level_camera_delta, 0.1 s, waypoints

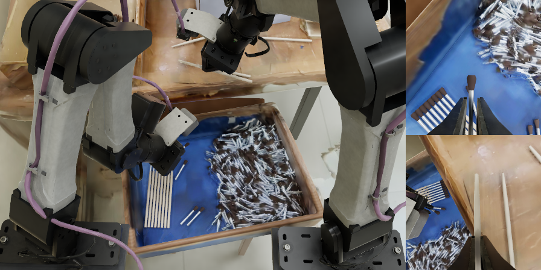R 9 651 474, -42 91 7, 33 8 94, 4. L -55 810 363, 47 82 32, 69 -12 -72, 8. Camera 906, 0 90 44, 100 0 0

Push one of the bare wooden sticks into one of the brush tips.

R505465466485517514496 L505433509498468465492
